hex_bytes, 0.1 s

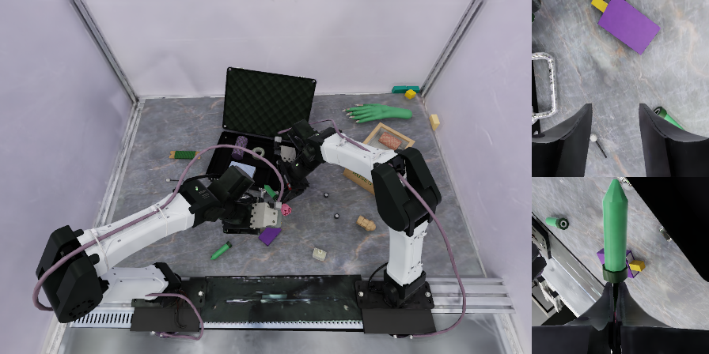R 20 780 370, -62 76 -19, 71 65 27, 4. L -78 758 292, 46 88 11, -11 18 -98, 42. Camera 859, -2 87 50, 100 3 0

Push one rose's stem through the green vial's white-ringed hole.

86C82D7F0743861866FFF7A68367FC8237CC7208A2
